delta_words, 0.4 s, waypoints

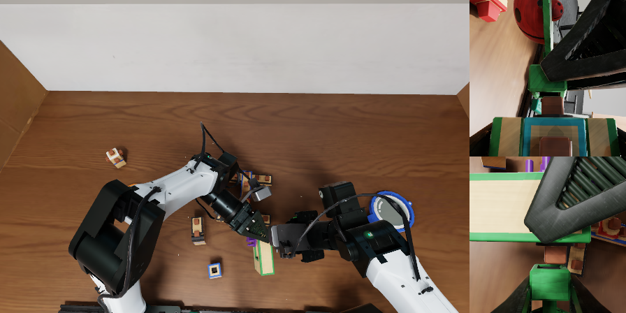R 101 629 136, -61 77 16, -8 -27 96, 24. L 53 627 134, 75 34 -57, 18 -93 -31, 64. Camera 754, -2 87 49, 100 2 0

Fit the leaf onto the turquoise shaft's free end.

R left 5 up 4 away 1 tipaway 1 tipleft 1 close 24 L tipaway 0 close 40
